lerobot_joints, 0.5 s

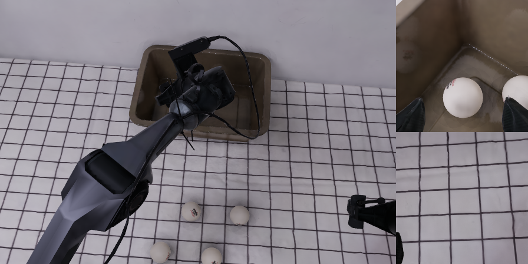R joints -1 66 -36 1 34 -2, 274 -293 144, 49 1 -87, 1 -100 -1, 100. L joints -34 145 -130 42 67 -82, 544 113 79, 52 41 -75, 59 -81 -3, 56. Camera 2 8 815, 50 5 -86, 11 -99 0
{"right_j1.pos": -0.7, "right_j2.pos": 66.3, "right_j3.pos": -36.0, "right_j4.pos": 1.4, "right_j5.pos": 33.6, "right_j6.pos": -1.5, "right_grip.pos": 100, "left_j1.pos": -33.7, "left_j2.pos": 145.4, "left_j3.pos": -130.0, "left_j4.pos": 42.1, "left_j5.pos": 67.3, "left_j6.pos": -81.6, "left_grip.pos": 55}

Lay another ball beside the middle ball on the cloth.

{"right_j1.pos": -0.7, "right_j2.pos": 66.3, "right_j3.pos": -36.0, "right_j4.pos": 1.4, "right_j5.pos": 33.6, "right_j6.pos": -1.5, "right_grip.pos": 100, "left_j1.pos": -31.5, "left_j2.pos": 150.7, "left_j3.pos": -128.5, "left_j4.pos": 44.5, "left_j5.pos": 61.5, "left_j6.pos": -86.0, "left_grip.pos": 56}
